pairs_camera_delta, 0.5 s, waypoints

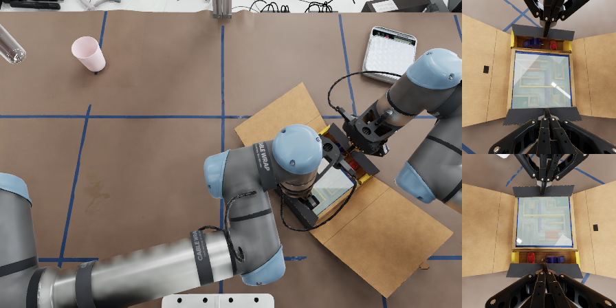R 319 -14 785, -12 43 89, -60 -75 28, 0. L 163 98 746, 20 35 92, 60 70 -40, 0. Camera 792, 1 -35 -94

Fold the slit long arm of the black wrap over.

R: position x=+24 y=+27 z=-109 rotation rx=-5.5 ry=+16.4 rz=+18.0 grip=-1 | L: position x=-36 y=-77 z=-46 rotation rx=+5.4 ry=+12.4 rz=+20.6 grip=-1
